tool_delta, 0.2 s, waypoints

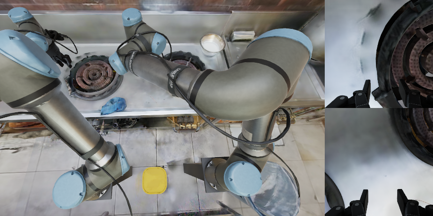R -110 650 504, 0 100 0, 89 0 -45, 50. L -581 698 560, 0 100 0, 99 0 -17, 50. Camera 768, 3 93 37, 100 -3 0

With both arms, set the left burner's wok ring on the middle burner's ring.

R466433503500499480501 L500500500500500500501
